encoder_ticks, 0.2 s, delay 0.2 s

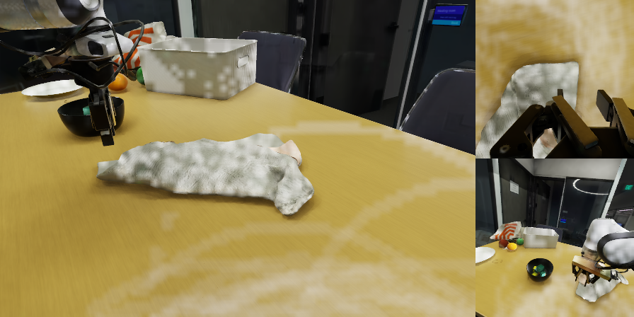R joints 6 16 23 -122 -12 136 73, 496 277 72, -1 0 -100, 59 81 0, 47. Camera 164 -322 338, 70 54 -47, 60 -80 -3
2119,2229,2311,657,1914,3601,2878,47

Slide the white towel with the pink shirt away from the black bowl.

2130,2264,2296,641,1884,3649,2902,47
